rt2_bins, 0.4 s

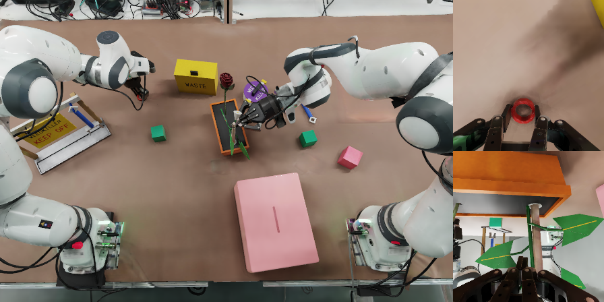R 339 -8 166, -35 88 -31, -93 -37 -1, 0. L 557 400 14, 0 1 -100, -61 -79 0, 37. Camera -77 22 1045, 34 0 -94, -1 -100 0

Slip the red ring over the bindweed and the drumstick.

0 127 128 129 129 130 128 255 124 122 163 128 128 138 254
